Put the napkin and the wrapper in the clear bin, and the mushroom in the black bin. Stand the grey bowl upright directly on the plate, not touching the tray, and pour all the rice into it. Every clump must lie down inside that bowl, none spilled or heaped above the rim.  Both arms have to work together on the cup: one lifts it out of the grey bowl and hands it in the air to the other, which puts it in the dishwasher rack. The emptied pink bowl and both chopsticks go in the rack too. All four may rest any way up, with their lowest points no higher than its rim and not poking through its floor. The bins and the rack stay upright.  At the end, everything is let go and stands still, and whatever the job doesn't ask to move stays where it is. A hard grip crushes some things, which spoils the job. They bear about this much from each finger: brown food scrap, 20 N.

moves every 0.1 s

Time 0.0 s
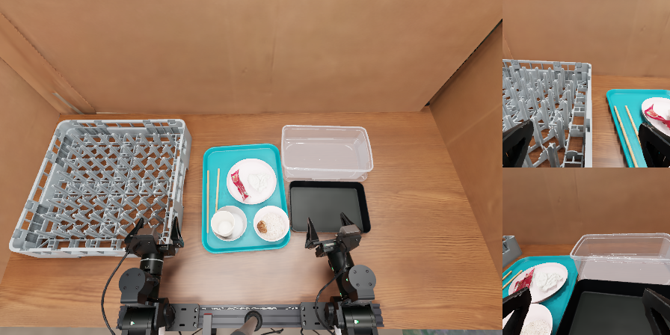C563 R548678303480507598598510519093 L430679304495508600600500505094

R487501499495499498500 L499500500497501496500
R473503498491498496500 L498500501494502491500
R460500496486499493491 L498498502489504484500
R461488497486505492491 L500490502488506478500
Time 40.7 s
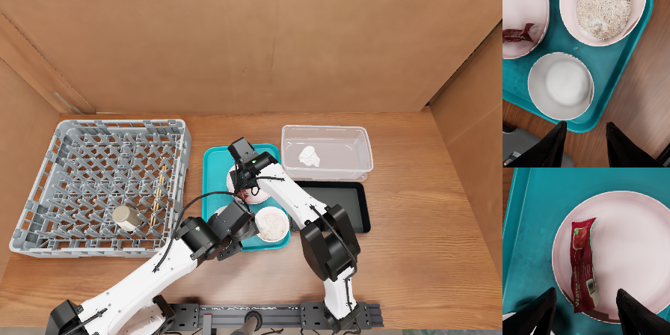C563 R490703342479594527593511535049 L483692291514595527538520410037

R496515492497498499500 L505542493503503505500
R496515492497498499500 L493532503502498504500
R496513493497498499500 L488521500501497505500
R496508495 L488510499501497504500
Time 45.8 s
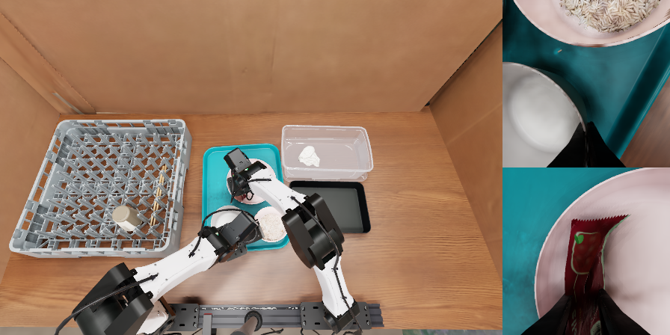C563 R485719344478594526592512537018 L483718296509595529537524410004

R516412517512497506500 L507458513499501500506
R529405522511495504500 L515439526502502497500
R544411529510493502500 L529440549505504494500
R552417533511492500506 L534454562505507493500
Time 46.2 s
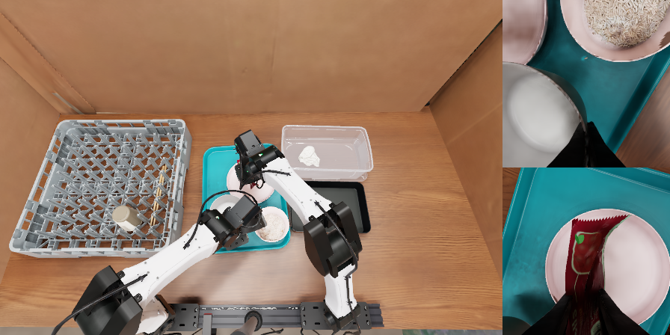C563 R495698348476593528591511541017 L486702305508595529537524410004

R561432530510490499500 L534479567502509496500
R564443528510488499500 L531498564498511499500
R570457524509487498500 L531504562498512500500
R572466522509486497500 L532504562499512498500
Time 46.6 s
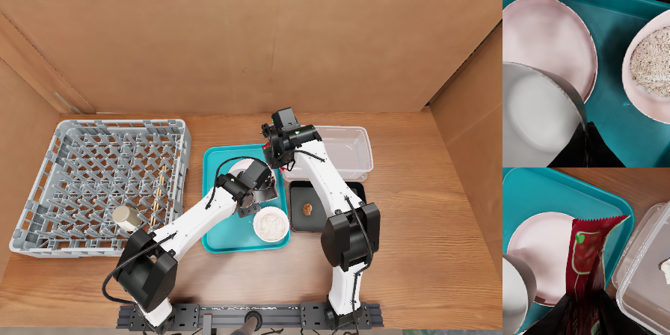C563 R518689356478593528588507547017 L495702326510595528531524408004

R572473520509486497500 L525511546500510498500
R571476520509486497500 L518520529500508498500
R572480520508486496500 L511516513500506498500
R572486521507486496500 L509506508500505498500
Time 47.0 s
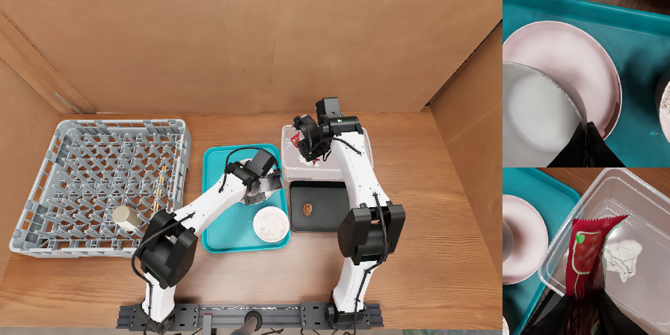C563 R543685361479593530583501555017 L499708335511596527526524406004

R570498521505486496500 L507498505500503497500
R568506519503486496500 L507498505500503497500
R557517518502487496500 L506498505500502497500
R547524519502489497500 L506498505500502498500
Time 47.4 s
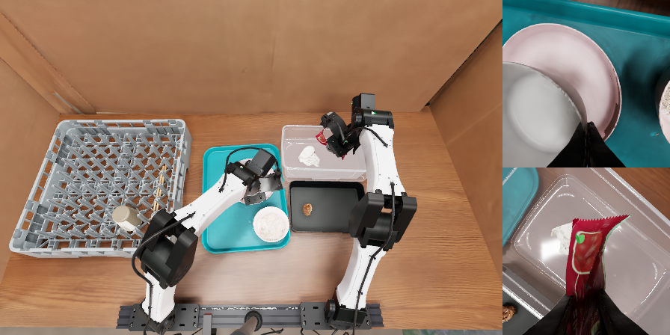C563 R565691367480594528578498562017 L500708335512595527525524406004

R531533516500491498500 L505498505
R520537514499493500500 L506498505500502498500
R512538513499496500500 L505498505
R509537515500498501500 L505498505
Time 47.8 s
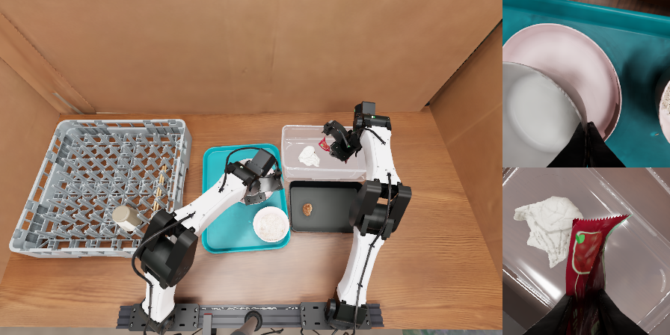C563 R571707370479595522574501567017 L500708335512595527525524406004

R508533513500499501500 L506498505
R509531512499500501500 L505498505
R508516510 L505498505
R508501509 L505498505
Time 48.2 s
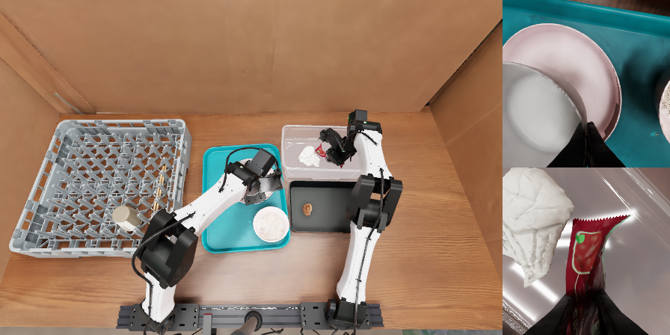C563 R571720371478596517573505568017 L500708335512595527525524406004

R508490508504500500500 L505498505
R508487509505500500500 L506498505
R508489507504501500500 L505498505
R507491506504501500500 L504499503
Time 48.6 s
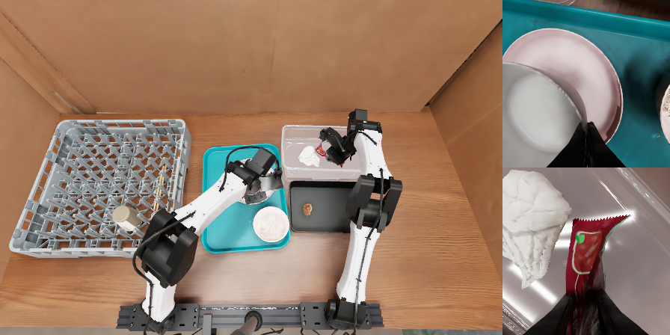C563 R571719372478596518573504568017 L500707335513595528524524406004

R507491506504501500500 L503500502
R507491505503501500500 L502500502
R507491503 L502500502
R507491503 L502500502
R507491503 L502500502
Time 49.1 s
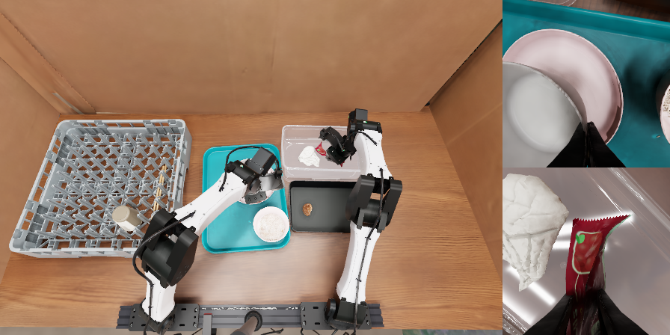C563 R571719373478596519573503568017 L500707336513595527524524406004

R507491503 L502500502
R507491503
R507491503
R507491503
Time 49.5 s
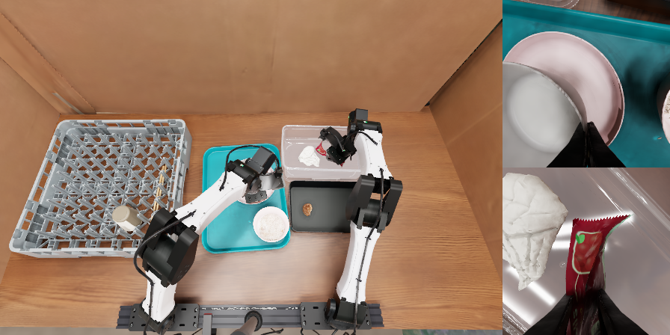C563 R572719373478596519573503568017 L501707336514595527524524406004

R506491503
R504492503
R501494502
R499494501
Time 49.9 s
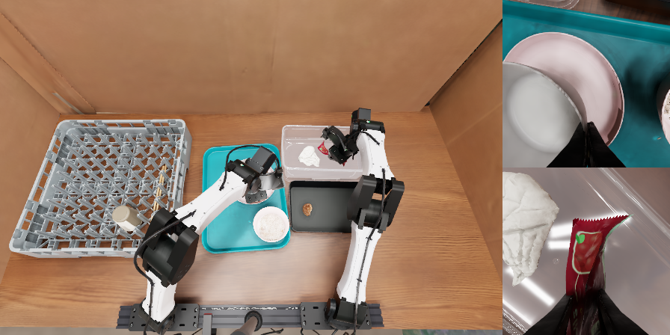C563 R573718373479596520574502568017 L501707336514595527524523406004

R499495501
R499495501
R499495501
R499495501
R499495501
R499495501
R499495501501500501532 L500511501499500498500
R499495500501500501532 L499523503498500497500
R499495500500500501516 L498531501498500497500
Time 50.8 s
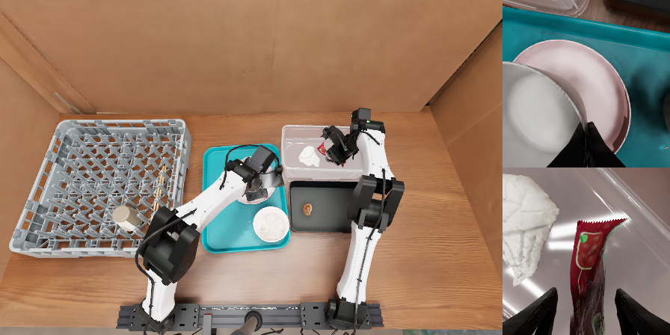C563 R573718374478595521574502568047 L502709339517594529525524406004

R499495500 L494538494496500500500
R500483498502500500500 L494531489495501502500
R500474495503500500500 L495520490496501502500
R500454489504500500500 L496511492497500501527
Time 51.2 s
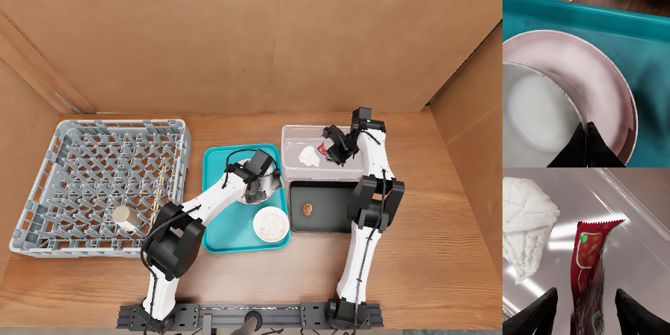C563 R573717373478595521574502568048 L501716338517595527525522406010

R500434484507500500500 L497509493498500501527
R500417482510500500500 L494495489498500501514
R500413480511501500500 L492481486
R499424468510506503500 L490465478499495495500
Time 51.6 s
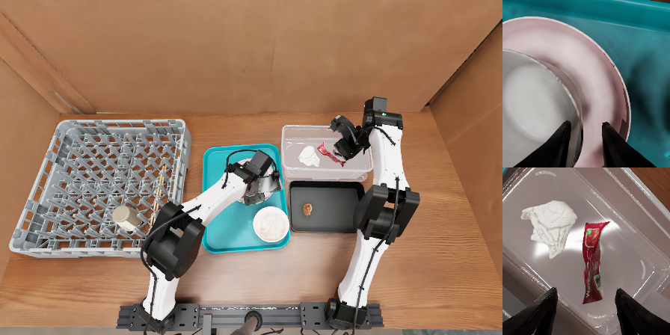C563 R574694368479594529574496567048 L500716336515596523524519405030

R499438456509510505500 L492446476503490488500
R499455445508516509500 L494448472505483480500
R499465441508520512500 L495462470505477476500
R498477446506520513500 L494483465500474475506
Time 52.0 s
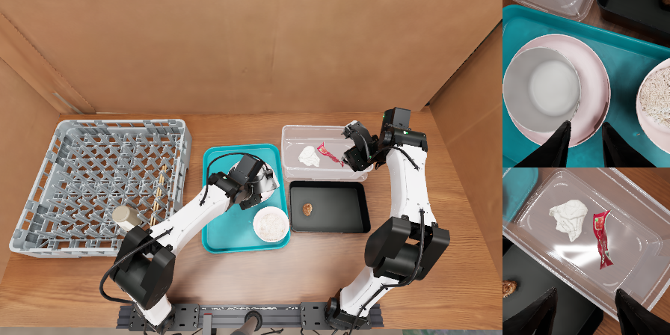C563 R575680351478589541583495555048 L498701330529589535541521411031

R496484454504518513500 L492494461497473476506
R495492472502512510500 L493494462497472475505
R494496485501507507500 L495489463497472473500
R495497495501504504500 L496488463498472473500
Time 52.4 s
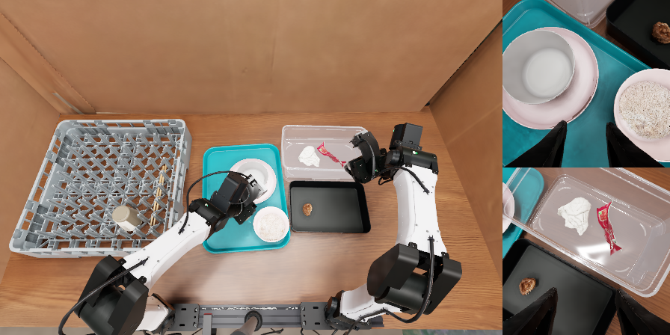C563 R574678343476586545589500546048 L496698322541579546567508426037

R496497495500503503500 L498490461497473473500
R497496495501503502500 L497494462497473474505
R497496495 L494496466497472474505
R497496495 L496512481497477481500
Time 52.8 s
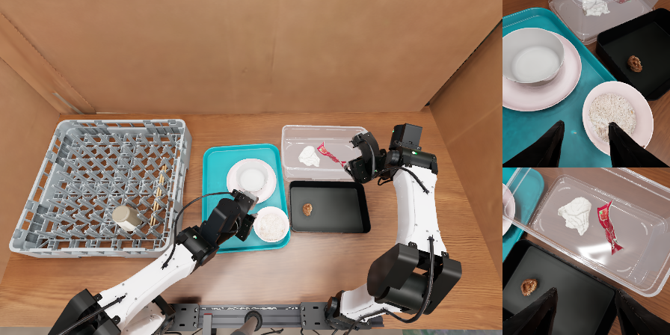C563 R574678343476586545589501545048 L497694312550565557581487443041

R497496495 L499526495496482488500
R497495496 L497528498495488495500
R497496495 L494526493495492500500
R497495495 L494514492497495500500
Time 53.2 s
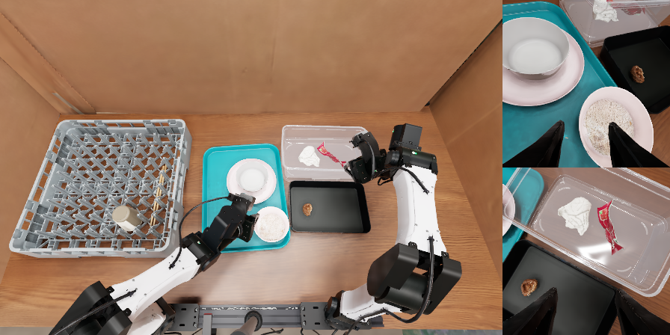C563 R574678343476586545589501545048 L498698313549563561585479452041

R497495495 L495509493499497501500
R497495495 L495510493499497501500
R497495495 L495509492499498501500
R497495495 L495510492
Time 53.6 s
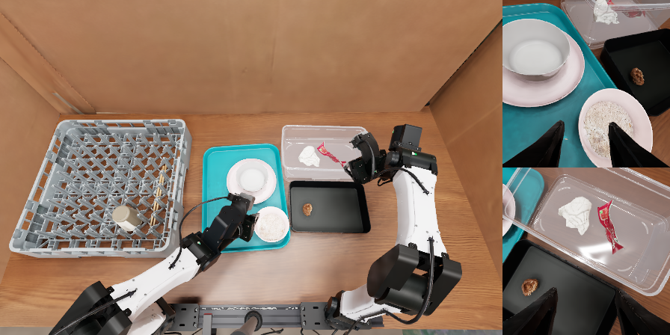C563 R574678343476586546590502544048 L498698313549562561586479453041

R498495497 L495510492
R498497498 L495510492
L495510492
L495510492
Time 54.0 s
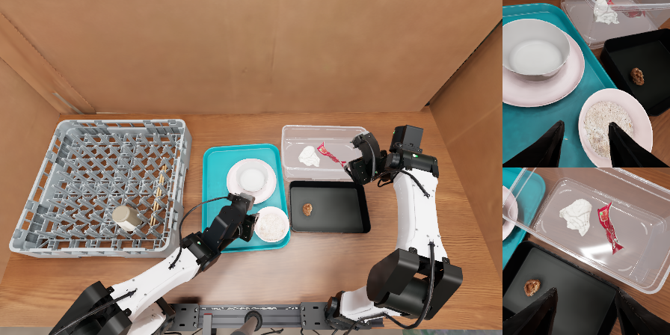C563 R574677342476585547590502543048 L498698313549562561586479453041

L495510492
L496507493
L498502497
hold
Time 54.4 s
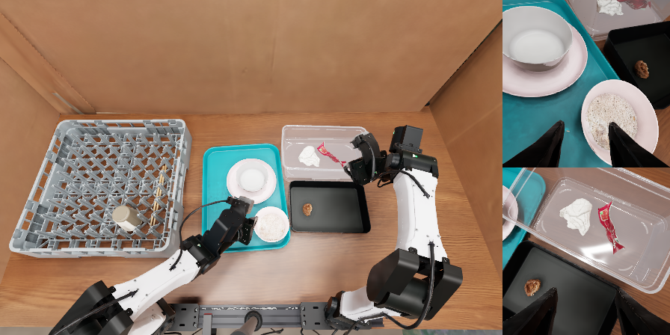C563 R574677342476585547590502543048 L497701311547564560586479454041

L500498500
L500498499
L500498499
L500498499
hold
L499498499
hold
L500498499
L500498500
L500497500
L505511503
L511524507
